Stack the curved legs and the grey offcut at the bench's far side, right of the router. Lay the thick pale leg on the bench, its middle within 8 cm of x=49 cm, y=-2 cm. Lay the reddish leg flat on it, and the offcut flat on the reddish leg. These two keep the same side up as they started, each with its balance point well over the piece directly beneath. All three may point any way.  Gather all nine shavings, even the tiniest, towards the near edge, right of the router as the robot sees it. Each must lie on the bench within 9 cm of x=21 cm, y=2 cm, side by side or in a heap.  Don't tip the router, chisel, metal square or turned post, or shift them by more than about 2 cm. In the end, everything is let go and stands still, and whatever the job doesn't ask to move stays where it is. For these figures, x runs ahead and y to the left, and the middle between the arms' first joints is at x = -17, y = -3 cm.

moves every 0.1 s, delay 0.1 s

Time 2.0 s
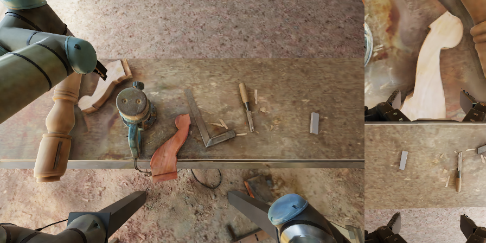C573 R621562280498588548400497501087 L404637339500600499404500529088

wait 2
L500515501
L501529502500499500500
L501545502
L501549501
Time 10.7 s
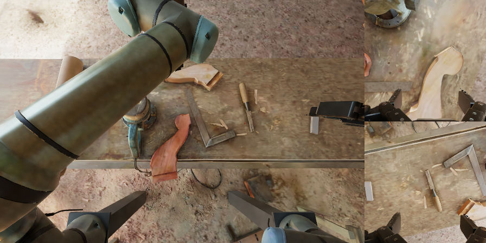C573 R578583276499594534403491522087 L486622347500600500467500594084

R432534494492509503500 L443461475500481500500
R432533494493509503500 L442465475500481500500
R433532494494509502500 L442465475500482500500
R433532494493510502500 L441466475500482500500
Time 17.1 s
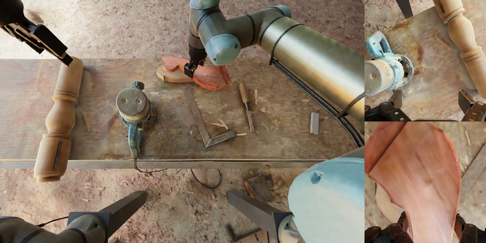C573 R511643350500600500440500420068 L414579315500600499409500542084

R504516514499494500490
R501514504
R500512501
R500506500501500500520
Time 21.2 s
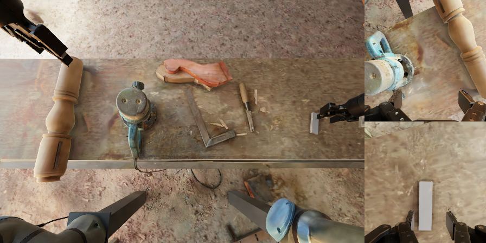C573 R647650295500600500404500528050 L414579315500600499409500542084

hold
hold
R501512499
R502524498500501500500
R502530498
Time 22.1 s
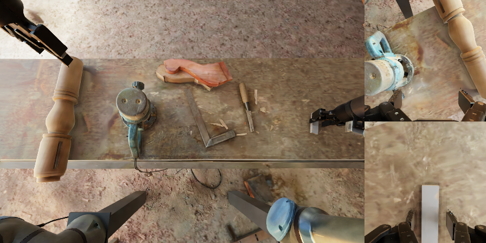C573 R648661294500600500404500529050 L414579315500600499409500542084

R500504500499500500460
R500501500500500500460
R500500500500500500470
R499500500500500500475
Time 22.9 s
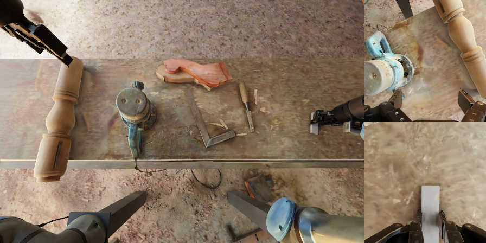C573 R648662294500600500404500529026 L414579315500600499409500542084

R500484500
R500473500
R500469500
R500478501
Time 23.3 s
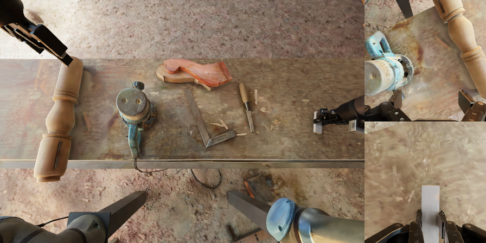C573 R648656294500600500404500529026 L414579315500600499409500542084

R500490501
hold
hold
R490494505500502500490
R481487509500504500490
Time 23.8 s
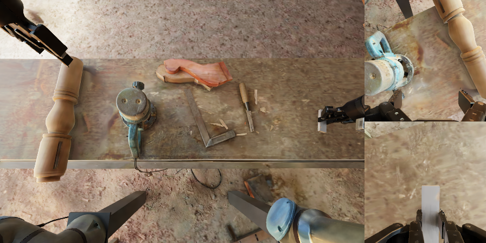C573 R648652294500600500404500529026 L414579315500600499409500542084

R464484516500509500490
R455486520500513500490
R443489526500518500490
R439489529500520500490
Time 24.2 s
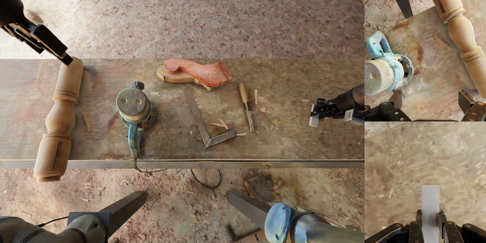C573 R635648300500600500409500541026 L414579315500600499409500542084

R435490530500521500490
R434491530500521500490
R434492529500521500490
R434492530500521500490
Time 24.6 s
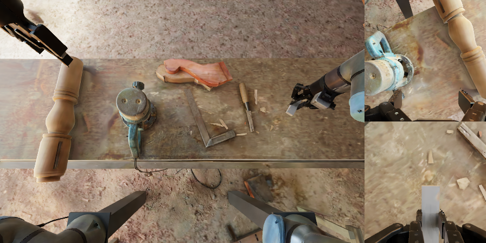C573 R612644311500600500422500563026 L414579315500600499409500542084

R435492529500521500490
R434492530500521500490
R434493529499521500490
R434492530499521500490
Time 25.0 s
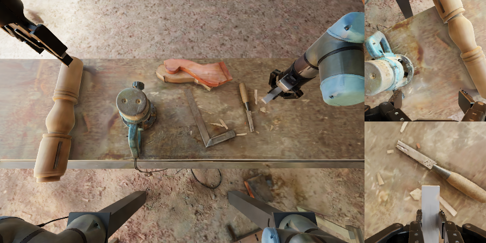C573 R589641322500600500441500581026 L414579315500600499409500542084

R435492529500521500490
R435492529500522500490
R434493529500521500490
R434493530500521500490
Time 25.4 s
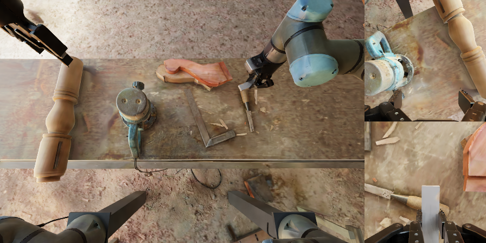C573 R565638333500600500465500594026 L414579315500600499409500542084

R433494530500521500490
R434496529500521500490
R438500527499520500490
R442503525500518500490
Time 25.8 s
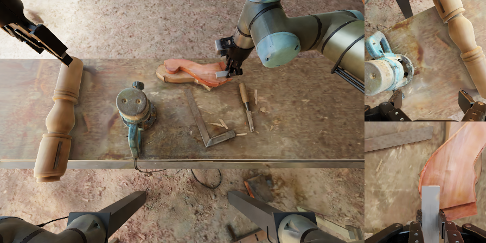C573 R542635343500600500491500600026 L414579315500600499409500542084

R455508520500514500490
R464512515500510500490
R481516508499505500490
R489516504
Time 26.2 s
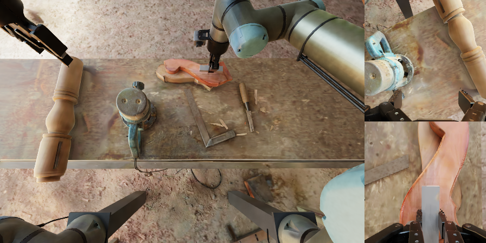C573 R526638350500600500508500600026 L414579315500600499409500542084

R497514500
R498511500
R499506499500500500522
R500503499500500500522
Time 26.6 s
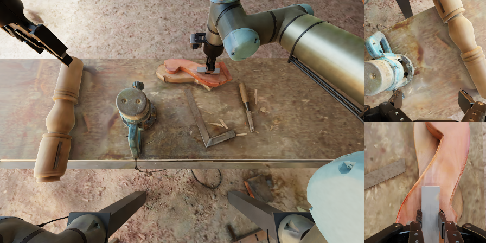C573 R525642351500600500509500600026 L414579315500600499409500542084

R500501499500500500522
R500500500500500500512
hold
hold
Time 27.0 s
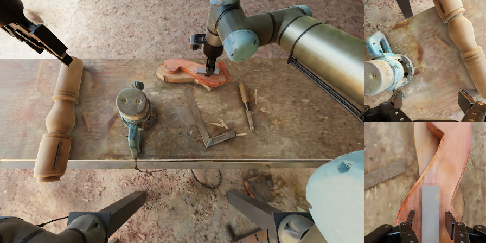C573 R525643351500600500509500600048 L414579315500600499409500542084

R500489496
R500479493
R500478483500488500500
R500486476500477500500
R500495472500462500500
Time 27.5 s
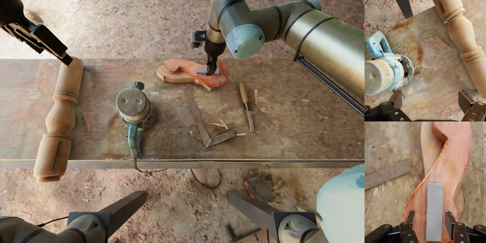C573 R525637348500600500501500600048 L414579315500600499409500542084

R501498475500458500500
R500502476500453500500
R501503477500454500500
R500504477500453500494
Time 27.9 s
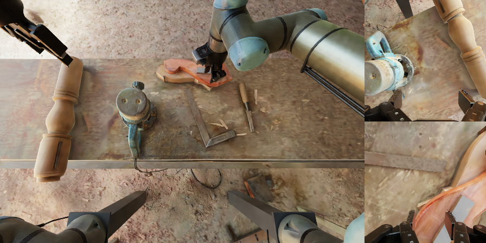C573 R525637338500600500451500587048 L414579315500600499409500542084

R501505477500453500494
R500506477500453500491
R501506477500453501500
R500506478500454501493
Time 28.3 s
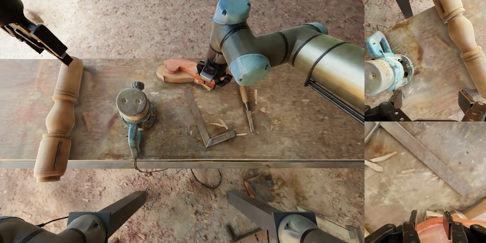C573 R525639330500600499411500545040 L414579315500600499409500542084

R501506477500453500500
R500507478501454500494
R501507478501453500500
R500508478500454500494
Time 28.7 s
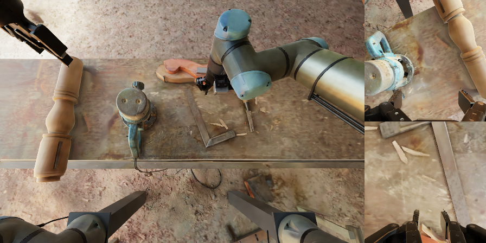C573 R526642322500600500401500488033 L414579315500600499409500542084

R500509478500453500500
R500510479500453500493
R501511480500453500500
R500513481500453500494
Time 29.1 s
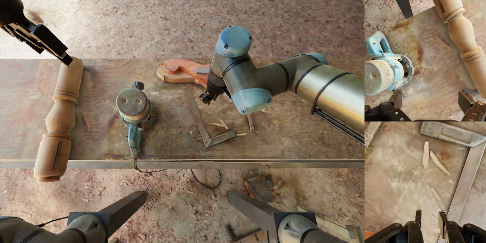C573 R526645314500600500424500435026 L414579315500600499409500542084

R500515482500454500500
R500519486500468500500
R499523490500483500500
R499517495500496500500
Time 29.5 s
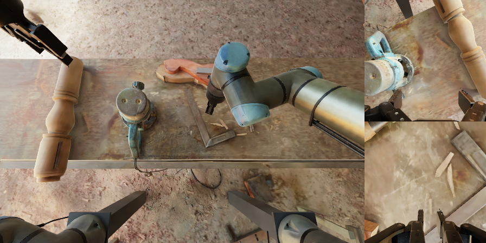C573 R526651309500600500463500407022 L414579315500600499409500542084

R500509498
hold
hold
R500509500
R500518500500499500500
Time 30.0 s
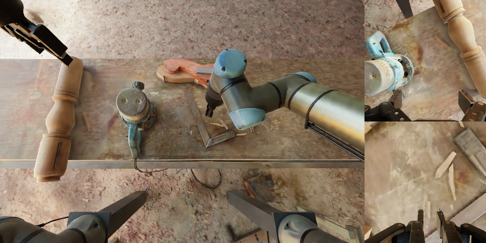C573 R526654308500600500466500406022 L414579315500600499409500542084

R500521500
R501518499
R501512499
R501510499
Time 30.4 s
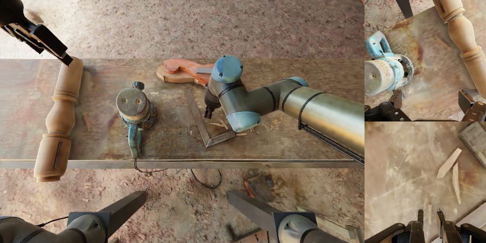C573 R526661308500600500466500406022 L414579315500600499409500542084

R500507500
R500506500
R500503500
hold
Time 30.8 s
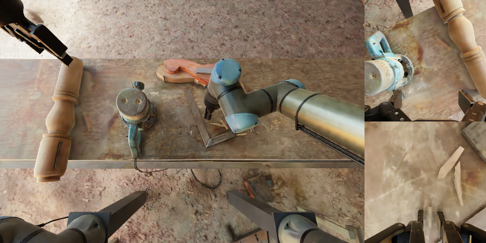C573 R526663308500600500466500406022 L414579315500600499409500542084

hold
hold
R501501499500500500478
R501501499500500500478
R500501500500500500480
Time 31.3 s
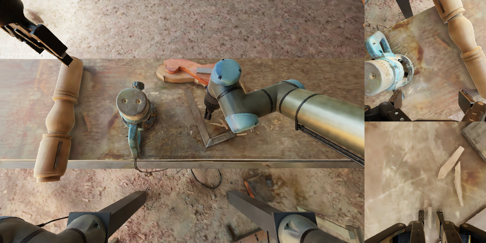C573 R526663308500600500466500406012 L414579315500600499409500542084

hold
hold
R500499500
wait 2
R500493500
R500487500
R500480501
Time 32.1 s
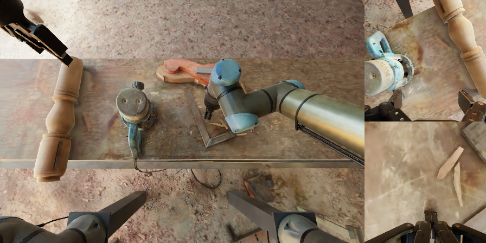C573 R526662308501600500466500406003 L414579315500600499409500542084

R500477501
R500484501
R500492501
hold
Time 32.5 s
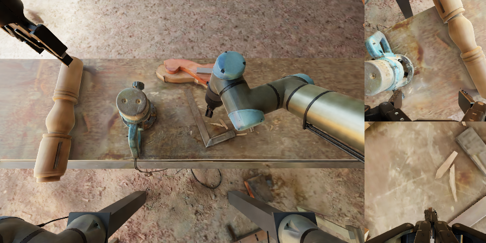C573 R526656308500600500466500406003 L414579315500600499409500542084

hold
R493494494
R487488488
R473488476
R466491469
R456497460
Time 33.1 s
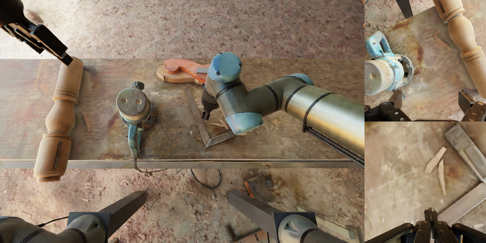C573 R521653303500600500466500406003 L414579315500600499409500542084

R453498456
R451503456
R453505458
R462512465
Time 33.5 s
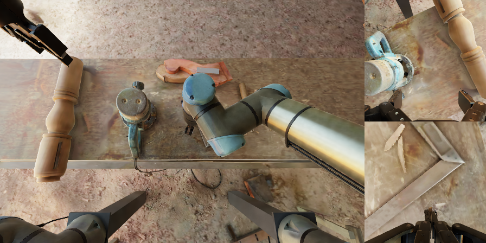C573 R504653288500600500466500406003 L414579315500600499409500542084

R468516471
R481519483
R489520489
R497517496
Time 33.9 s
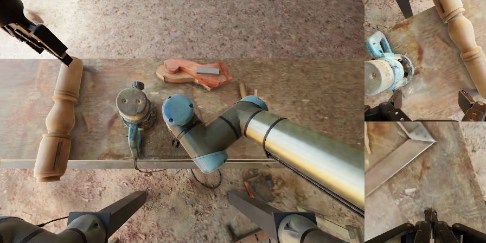C573 R494658279500600500466500406003 L414579315500600499409500542084

R499514497
R500507499500500500514
R500503499500500500513
R500501499500500500513
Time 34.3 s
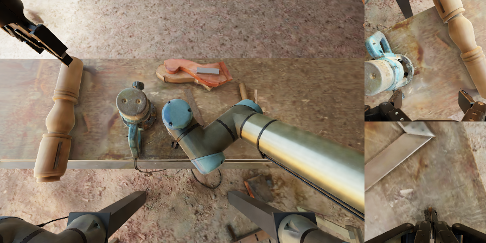C573 R493662278500600500466500406010 L414579315500600499409500542084

hold
hold
hold
R501490500
R502479500
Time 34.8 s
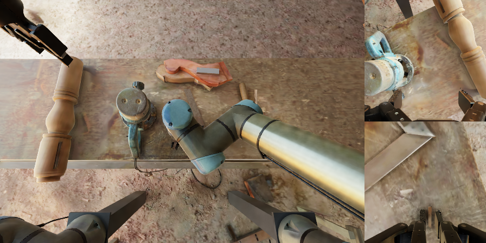C573 R493662278500600500466500406017 L414579315500600499409500542084

R515469506
R527468511500499500500
R547475519500497500500
R556483522500495500500
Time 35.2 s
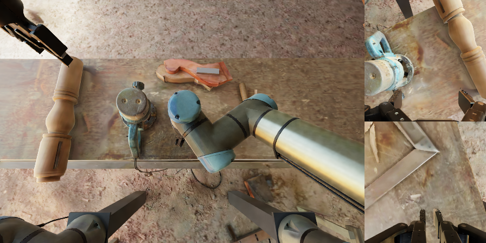C573 R499653280500600500467500406017 L414579315500600499409500542084

R564493525500495500508
R563497525500495500508
R557502523500495501510
R551504520500496501500
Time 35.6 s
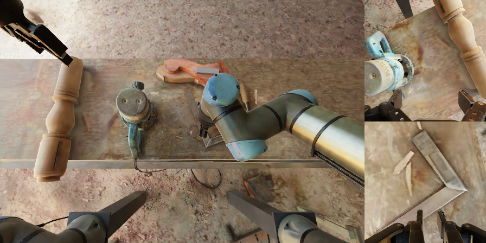C573 R521650289501600499473500404024 L414579315500600499409500542084

R535510514
R524515510500498500500
R510512505
R505506502
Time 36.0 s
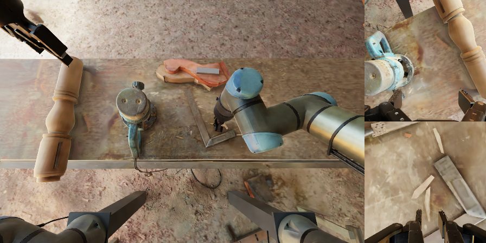C573 R533654294500600500476499403027 L414579315500600499409500542084

hold
hold
R501508500
R500517500
R500520500
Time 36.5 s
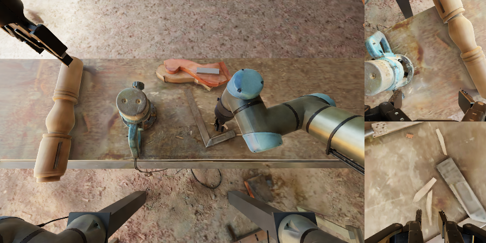C573 R534656294500600499477499403027 L414579315500600499409500542084

R500517500
R500512500
R500510500
R500507500
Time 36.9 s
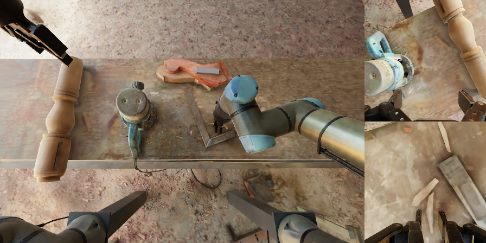C573 R534662294500600499477499403027 L414579315500600499409500542084

R500505500
R500503500
hold
hold
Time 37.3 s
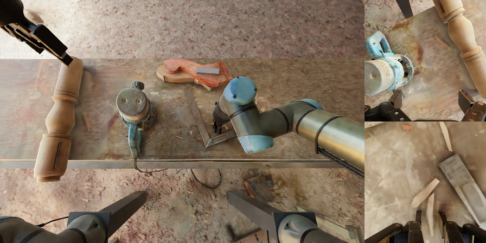C573 R534663294500600499477499403027 L414579315500600499409500542084

hold
R500500500500500500473
R500500500500500500473
R500500500500500500475
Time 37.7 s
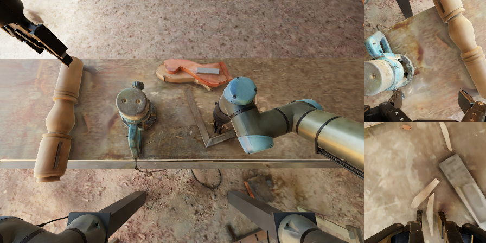C573 R534663294500600499477499403018 L414579315500600499409500542084

R500500500500500500491
R500500500500500500490
R500500500500500500491
hold
R500499500
R500493500
R500488500
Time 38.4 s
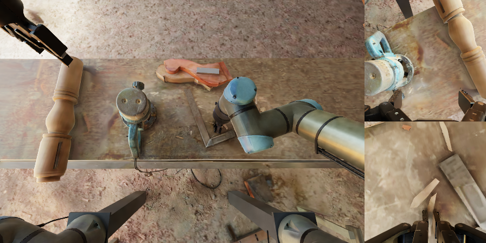C573 R534663294500600499477499403010 L414579315500600499409500542084

R499480501
R499477501
R499483501
R500492501
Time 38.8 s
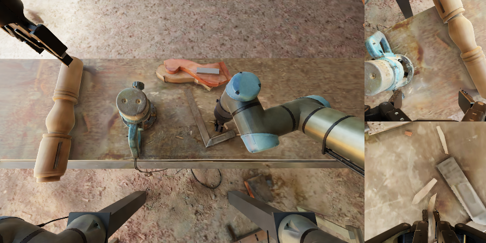C573 R534657294500600499477499403010 L414579315500600499409500542084

hold
hold
R491493498
R482488496
R464487491
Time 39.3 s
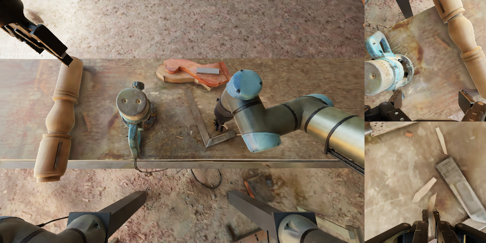C573 R533655293500600499477499403010 L414579315500600499409500542084

R455492489
R443497485
R439499484
R436503484
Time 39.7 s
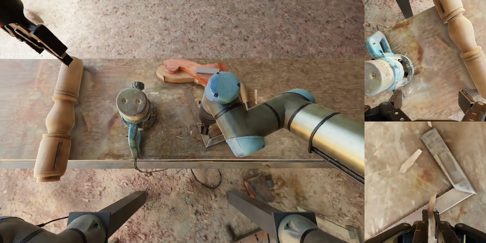C573 R516652289500600499477499403010 L414579315500600499409500542084

R439506485
R450512487
R459516488
R475519493
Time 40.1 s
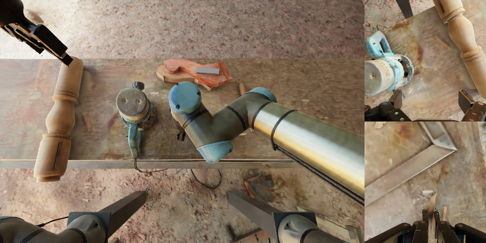C573 R496655284500600499477499403010 L414579315500600499409500542084

R484519496
R495516499
R497513499
R500507499500500500514
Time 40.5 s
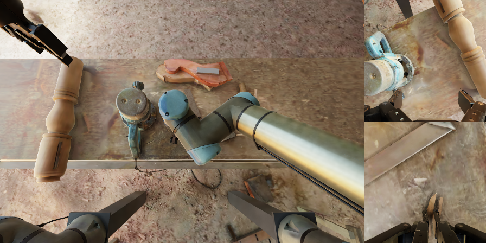C573 R491661283500600499477499403010 L414579315500600499409500542084

R500503499500500500513
R500500499500500500513
hold
hold
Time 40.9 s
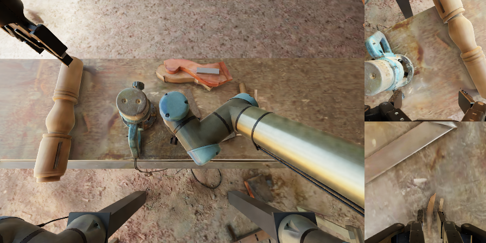C573 R491662283500600499477499403023 L414579315500600499409500542084

hold
R501489500
R502479500
R515471503500502500500
R527471507500505500500
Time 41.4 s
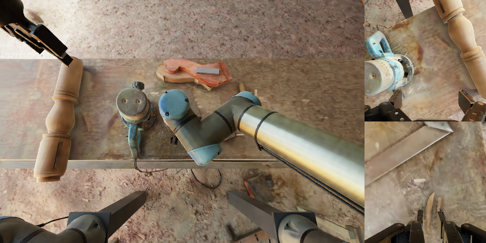C573 R492657283500600499477499403023 L414579315500600499409500542084

R547477510500515500500
R557483512500524500500
R566492513500530500500
R567495515500531500500
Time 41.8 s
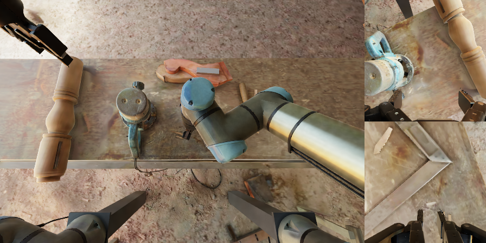C573 R510650287500600499453499412023 L414579315500600499409500542084

R567500514500530499505
R566501514500530499505
R558504512500526500506
R551506511500523500500
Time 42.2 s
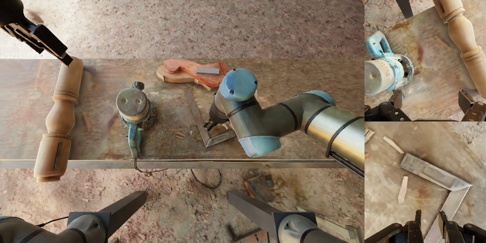C573 R531650291500600499428500431028 L414579315500600499409500542084

R535511507500515500500
R524515505500510500500
R511511502500504500500
R505506501
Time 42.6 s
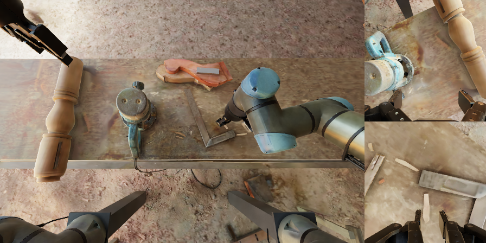C573 R543654293500600500416500446029 L414579315500600499409500542084

hold
hold
R500509500
R500518500
R500521500
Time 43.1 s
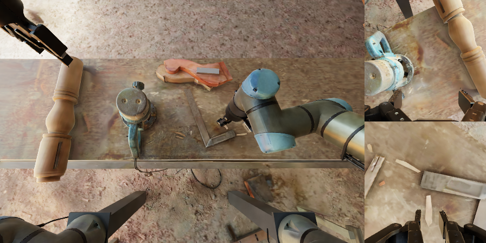C573 R544656294500600499416500446029 L414579315500600499409500542084

R500517500
R500512500
R500510500
R500507499
